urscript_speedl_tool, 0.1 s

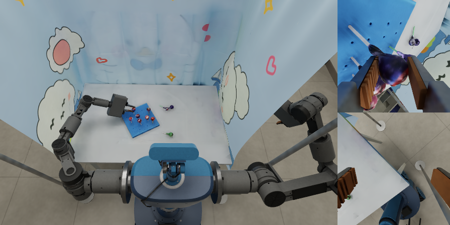R 520 847 475, -1 95 30, 71 22 -67, 68. L -218 1145 693, 81 57 14, 37 -68 63, 25. Camera 1229, 2 86 50, 100 -2 0

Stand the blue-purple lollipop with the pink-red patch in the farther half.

speedl(in_tool([0.000, 0.000, 0.000, 0.00, 0.00, 0.00]), a=5) # right
rq_move(0) # right
speedl(in_tool([0.007, -0.008, 0.004, 0.00, 0.00, 0.00]), a=5) # left
rq_move(215) # left
